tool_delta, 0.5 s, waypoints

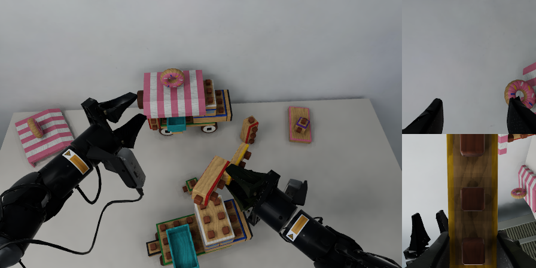R 62 537 245, -72 8 68, -11 97 -23, 31. L -124 455 346, 58 5 81, 19 96 -20, 46. Camera 800, 0 84 54, 100 0 0

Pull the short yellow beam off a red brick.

R499493500502499500469 L566560506484542515499
